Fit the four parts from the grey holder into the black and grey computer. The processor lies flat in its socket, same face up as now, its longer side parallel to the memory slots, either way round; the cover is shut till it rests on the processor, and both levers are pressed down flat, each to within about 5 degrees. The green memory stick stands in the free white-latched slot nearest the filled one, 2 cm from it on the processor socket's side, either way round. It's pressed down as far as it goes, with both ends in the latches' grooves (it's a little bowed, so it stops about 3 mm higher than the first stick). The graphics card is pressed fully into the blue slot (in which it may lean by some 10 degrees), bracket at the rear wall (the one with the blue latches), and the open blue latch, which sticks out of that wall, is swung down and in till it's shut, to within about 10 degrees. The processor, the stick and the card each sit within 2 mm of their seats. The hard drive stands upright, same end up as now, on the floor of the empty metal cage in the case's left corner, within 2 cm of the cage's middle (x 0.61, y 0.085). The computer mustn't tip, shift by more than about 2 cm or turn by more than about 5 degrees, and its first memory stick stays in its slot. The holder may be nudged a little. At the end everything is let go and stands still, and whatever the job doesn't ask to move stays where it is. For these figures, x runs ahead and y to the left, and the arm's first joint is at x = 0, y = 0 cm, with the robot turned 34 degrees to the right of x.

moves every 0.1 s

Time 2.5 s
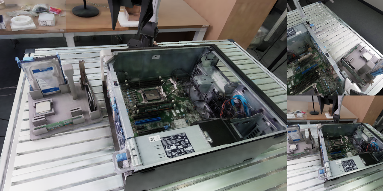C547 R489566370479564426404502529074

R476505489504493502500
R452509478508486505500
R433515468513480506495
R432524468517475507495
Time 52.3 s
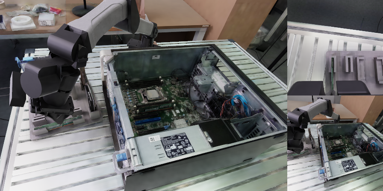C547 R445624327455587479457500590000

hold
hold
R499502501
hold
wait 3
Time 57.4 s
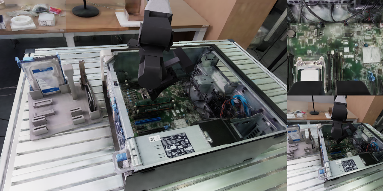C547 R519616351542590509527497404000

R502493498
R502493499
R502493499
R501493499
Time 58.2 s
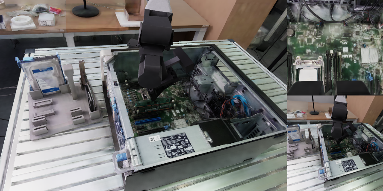C547 R519615351542590509529496404000

R501496500
R501497501
R501497501
R501498500
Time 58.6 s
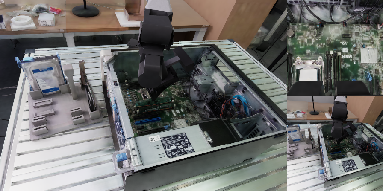C547 R519615351542590509528496404000

R500498500
R500498500
R500498500
hold
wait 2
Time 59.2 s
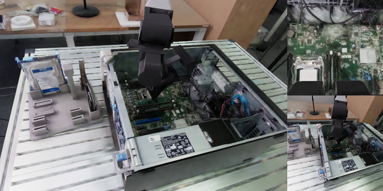C547 R519614351543590508528495404000

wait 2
R500502501500500501500
R500504501
R499505502499500503500
R499506503500499503500
R499506502499499504500
R498506500499499505500
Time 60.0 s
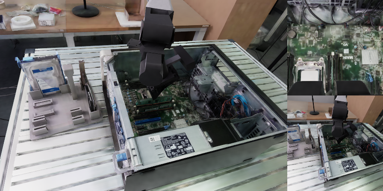C547 R520615352542590508529495404000

R497507500499500506500
R496507500499500506500
R496507500499500506500
R495507501499500506500
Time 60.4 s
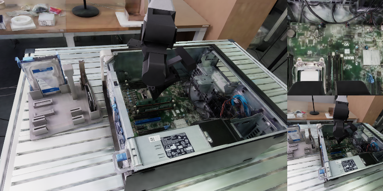C547 R520616352540592508530495405000

R495508500499500505500
R495507500500500504500
R496507500500500504500
R496507500500500504500
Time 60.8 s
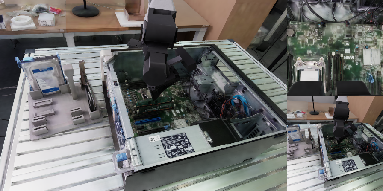C547 R520616352538592507530494405000

R496507501500500504500
R496506501501500503500
R497506501
R497505501
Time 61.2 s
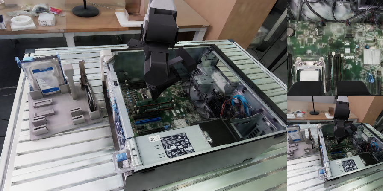C547 R520616352537593506530494405000

R498505501
R498505501
R498505501
R498505501
R498505501
R498505501
R498503500
R498502500
R498502500501501501500
R498502499
R498501499501502501500
R498501499
R498500498
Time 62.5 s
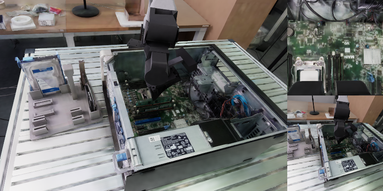C547 R519616352536593506529495404000

R499500498501502500500
R500502498
R503503497500502498500
R504504497500502498500
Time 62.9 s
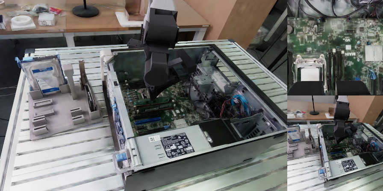C547 R518616352533594506528496404000

R504505496500502497500
R505507498501501497500
R505508499501501497500
R505507500501501497500
